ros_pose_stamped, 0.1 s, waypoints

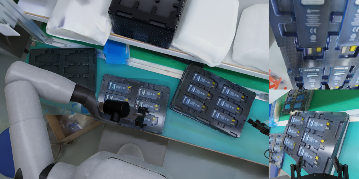R 342 -469 122, 47 63 -62, 17 -75 -64, 71. L 239 -14 43, 3 -44 -90, 100 6 1, 55. Camera 184 22 998, 18 5 -98, 27 -96 0
right_pose: {position: {x: 0.3420, y: -0.4690, z: 0.1216}, orientation: {x: -0.899, y: 0.008, z: -0.257, w: 0.355}}
right_gripper: {position: 0.0706}
left_pose: {position: {x: 0.2394, y: -0.0140, z: 0.0426}, orientation: {x: 0.667, y: 0.709, z: -0.153, w: 0.169}}
left_gripper: {position: 0.0546}

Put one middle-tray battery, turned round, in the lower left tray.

right_pose: {position: {x: 0.3419, y: -0.4689, z: 0.1214}, orientation: {x: -0.899, y: 0.003, z: -0.255, w: 0.355}}
left_pose: {position: {x: 0.2374, y: -0.0140, z: 0.0281}, orientation: {x: 0.665, y: 0.711, z: -0.156, w: 0.168}}
left_gripper: {position: 0.0303}
